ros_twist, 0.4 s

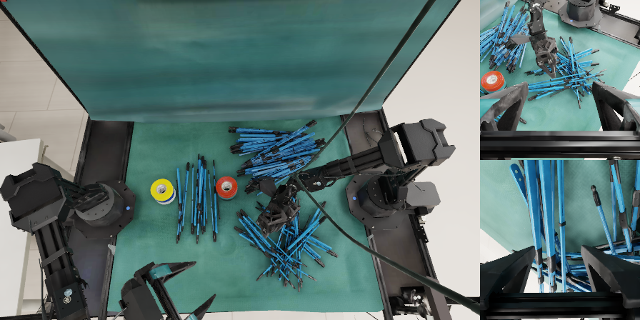R -106 -89 65, -46 27 -85, 45 -75 -48, 45. L -258 96 365, 49 -76 -43, -84 -54 1, 70. Camera -287 19 980, 43 -2 -90, -4 -100 0

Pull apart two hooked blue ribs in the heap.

right_twist: {linear: {x: -0.015, y: 0.010, z: -0.028}, angular: {x: 0.00, y: 0.00, z: 0.00}}
right_gripper: {position: 0.045}
left_twist: {linear: {x: 0.000, y: 0.000, z: 0.000}, angular: {x: 0.00, y: 0.00, z: 0.00}}
left_gripper: {position: 0.070}
